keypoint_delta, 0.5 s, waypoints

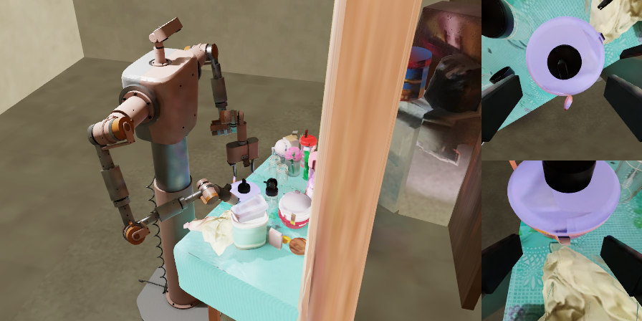R -46 1313 1603, 37 74 56, 84 0 -55, 78. L 14 1215 1687, 4 100 1, -93 4 -36, 78. Camera 1394, 0 56 83, 100 0 0

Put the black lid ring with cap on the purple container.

done
